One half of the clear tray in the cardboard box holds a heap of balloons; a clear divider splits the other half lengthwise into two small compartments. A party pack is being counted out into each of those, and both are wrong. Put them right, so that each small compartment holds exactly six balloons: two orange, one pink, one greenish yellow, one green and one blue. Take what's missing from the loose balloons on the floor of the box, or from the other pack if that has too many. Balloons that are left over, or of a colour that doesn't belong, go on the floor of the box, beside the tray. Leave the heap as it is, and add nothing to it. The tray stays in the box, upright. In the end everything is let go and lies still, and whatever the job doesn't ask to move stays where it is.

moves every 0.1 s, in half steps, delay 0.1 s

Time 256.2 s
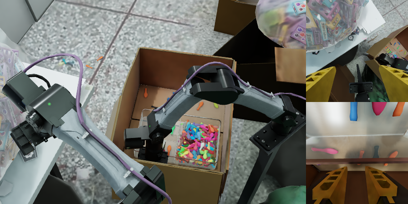C553 R505812403495597478598501481035 L440701377474589538578496563093

R500508502
R494498501
R494496501
R498496500
hold
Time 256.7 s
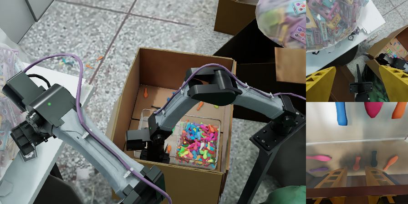C553 R506815403496597477598499479035 L440701377474589538578496563093

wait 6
R500506500
R500512500
R500518500
R500524500
R498524500
R498520500
R498516500
R498516500
R498516500
R498516500
R498516500500500502464
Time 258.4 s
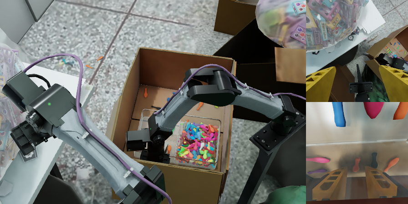C553 R506816403496597476598499479035 L440701377474589538578496563093

R498516500500500502464
R508516500502498498487
R508514500502498498487
R506514501502498498487
R506514501
R507488507
R509464513502500500490
R512424522503504504490
R514384532505506507490
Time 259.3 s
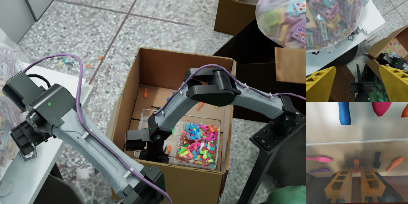C553 R506816404495597476598499478014 L440701377474589538578496563093

R506346542506508511490
R490326545508508519490
R494356562507508515490
R513398577507506507490
R524434581508504500490
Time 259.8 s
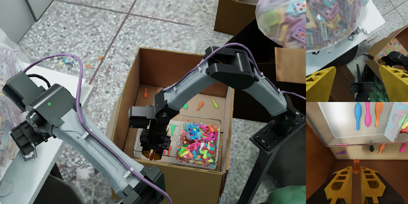C553 R503791413483596477595510471014 L440701377474589538578496563093

R528474582507500496490
R519492578506494499490
R510498569506492501490
R507528546504492501490
R504554522504490499490
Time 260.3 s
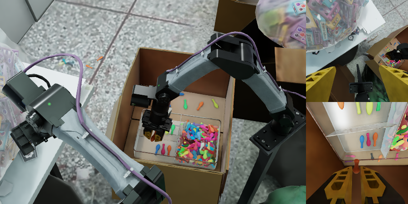C553 R506792429484597479594509468014 L440701377474589538578496563093

R499570506504490499490
R496546503503492504490
R488530502504494507490
R482520501504494509490
R488526500504494507490
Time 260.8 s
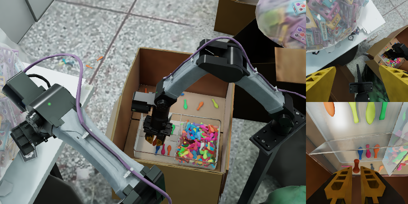C553 R507804429487597479595506470014 L440701377474589538578496563093

R494528499503494504490
R489520498503494506490
R487506498503496506490
R485502499504496507490
R485500497504496507490
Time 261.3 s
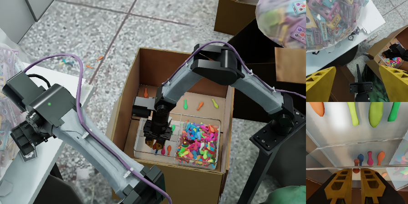C553 R507810429487597479595506470014 L440701377474589538578496563093

R487504496503496506490
R491508496503496504490
R491508496503496504490
R489500496503496506490
R485492497503496506490
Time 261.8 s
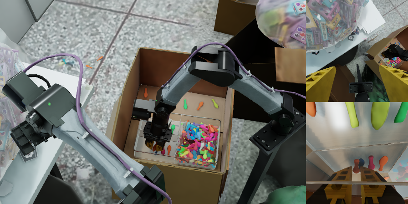C553 R507813429487597479595506470014 L440701377474589538578496563093

R487492496503494506490
R487492496503494506490
R487492496503496506490
R487492496503496506490
R487492498503496506490
R488492500503496504490
R488492500503496504490
R490494500
hold
R507500496
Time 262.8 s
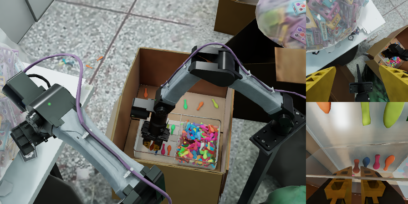C553 R504812429484597480595510471014 L440701377474589538578496563093

R508500498
R508500498
R508500500
R508500498
R508500498
R508500498
R508500498
R508500498
R506500499
R506500499
R504500499
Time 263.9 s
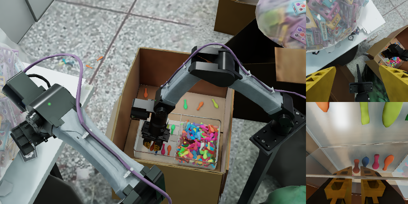C553 R505812429485597480596509472014 L440701377474589538578496563093

hold
hold
R502500500500500500514
R502500500500500500513
R503472504506498499510
R504442507514496497500
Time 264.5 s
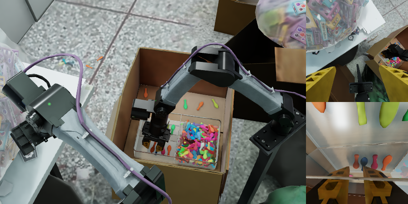C553 R505813429486597480596508472026 L440701377474589538578496563093

R510410529523492493500
R508384549529490494500
R513406575531488494500
R518438590531488492500
R520468600529490490500
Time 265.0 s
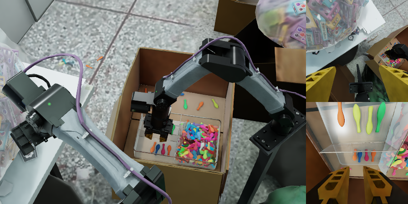C553 R509800433492599492597507479026 L440701377474589538578496563093

R521494606529492490500
R512508602527490493500
R504518591526490495500
R499534569523490493500
R496548552521492494500
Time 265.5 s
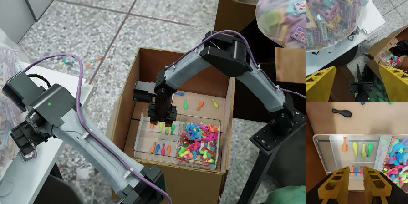C553 R514800449499600506599502485026 L440701377474589538578496563093

R491550538518494497500
R484542534516496499500
R478530531515496503500
R473524530513498506500
R474522525511498506500
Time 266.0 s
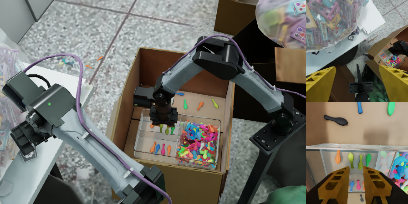C553 R516808453505599514599497488026 L440701377474589538578496563093

R476524525511498506500
R478526523511498504500
R480526522511498504500
R480520520509498504500
R479512518507498505500
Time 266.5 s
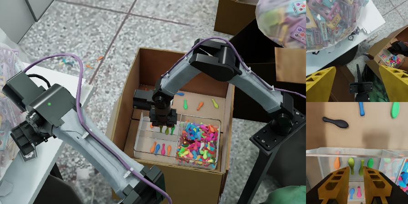C553 R516811454506598517599496489026 L440701377474589538578496563093

R477508517505500507500
R479508516505500507500
R481508516505500505500
R481508516505500505500
R484506513505500505500
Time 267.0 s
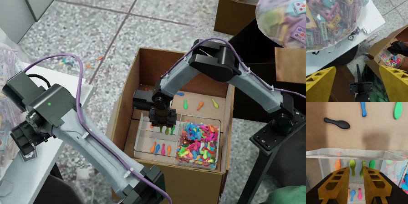C553 R515812455505598518599497489026 L440701377474589538578496563093

R489504508
R495502505
hold
hold
hold
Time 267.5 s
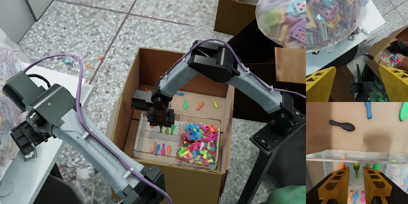C553 R514813456503598520599499490026 L440701377474589538578496563093

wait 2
R499506504
R497514507
R499520506
R501524506
R503516506
R505516505
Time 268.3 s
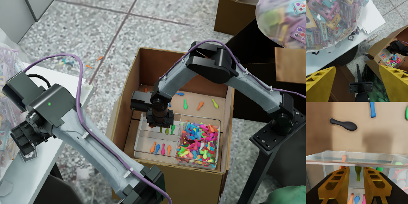C553 R512814456502598520600500490026 L440701377474589538578496563093

R507516503
R507516503
R507516503
R507516503
R507516503498502498474
R509516502498502498474
R511516502498502498489
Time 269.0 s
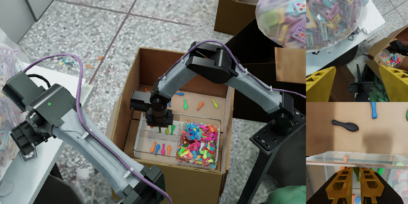C553 R512814457502598521600500490012 L440701377474589538578496563093

R510514500497502496488
R510514500497502496488
R510514500
R509484494496502501490
R508454488496502503490
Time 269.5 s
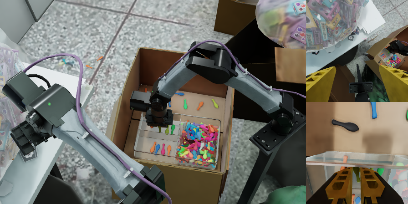C553 R512814457502598521600500490012 L440701377474589538578496563093

R506408478498504509490
R504364469496504511490
R488332447495504517490
R481362453495504515490
R490376431494502511490
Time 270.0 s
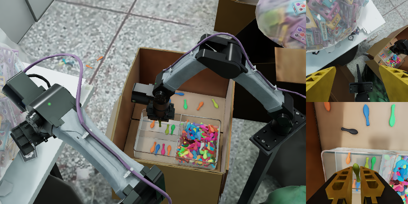C553 R511800455496597522599506489012 L440701377474589538578496563093

R500428416493504504490
R495450403491506504490
R480458396491506508490
R481460424493506507490
R479488447494508509490
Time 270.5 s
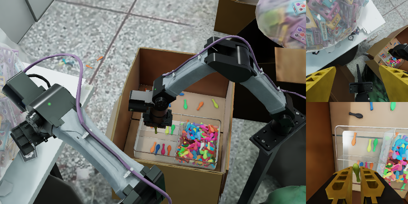C553 R507792441492597521599510491012 L440701377474589538578496563093

R485524464494508509490
R486552468494508509490
R488550472493506507490
R493548473493504507490
R494540479494502509490
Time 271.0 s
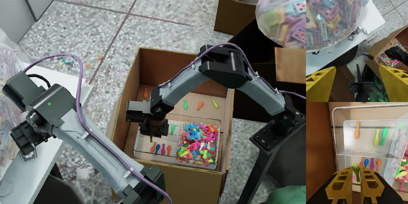C553 R504799437489597521598513488012 L440701377474589538578496563093

R495538483494502509490
R499538484493502507490
R499530484493502505490
R499516484493502505490
R499512484493502504490
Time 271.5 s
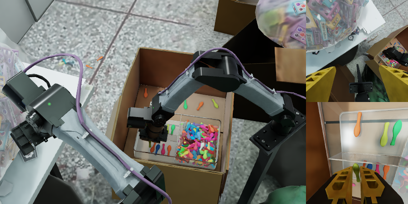C553 R502807436486597521598517487012 L440701377474589538578496563093

R501512484494502503490
R505516485494502501490
R505516485494502503490
R504512487494502503490
R503510485494502503490
